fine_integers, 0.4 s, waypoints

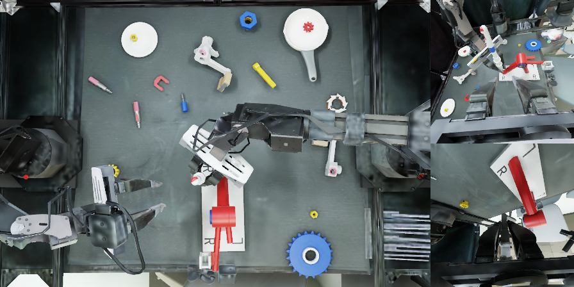R -60 39 168, -47 36 -80, -61 -79 0, 14. L -86 112 257, 16 -80 -57, -98 -10 -14, 35. Camera -21 -3 832, 6 1 -100, 0 -100 -1
-6025,3875,16812,-26576,9014,8810,1357,-8615,11217,25667,17252,-16744,10321,3483

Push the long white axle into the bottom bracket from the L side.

-5295,6300,15995,-26279,7586,7391,0,-8110,10075,25816,17244,-16591,10478,3372
